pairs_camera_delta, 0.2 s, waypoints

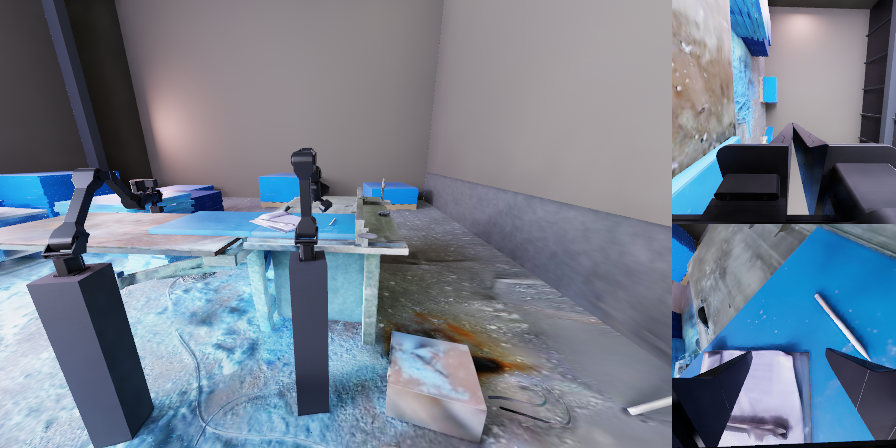R -102 -92 1251, 3 55 83, 72 56 -40, 86. L -1015 -173 1346, -16 -30 94, 0 -95 -30, 0. Camera 378, 0 -96 -28

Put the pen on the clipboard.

R: position x=+20 y=+0 z=+8 rotation rx=-8.1 ry=-3.6 rz=-7.7 grip=-1 | L: rotation rx=+0.0 ry=-0.1 rz=+0.0
